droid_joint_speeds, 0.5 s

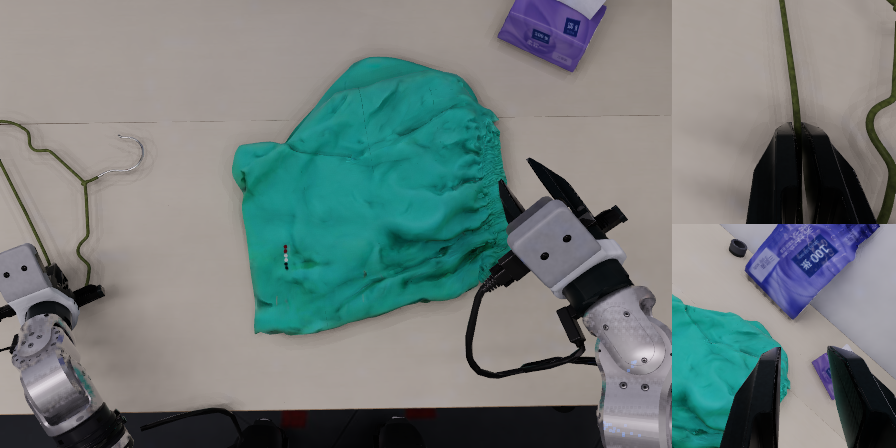R joints -56 -51 1 -29 24 72 35, 378 -117 310, 83 48 -28, 56 -66 50, 27. L joints -18 20 43 -5 1 64 -12, 288 402 32, 66 41 -63, 54 -84 2, 4. Camera 142 15 856, 30 4 -95, 14 -99 0

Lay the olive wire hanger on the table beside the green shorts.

[0.00, 0.00, 0.00, 0.00, 0.00, 0.00, 0.00, 0.67, 0.04, -0.04, 0.01, 0.14, 0.00, -0.20, 0.00, 1.00]
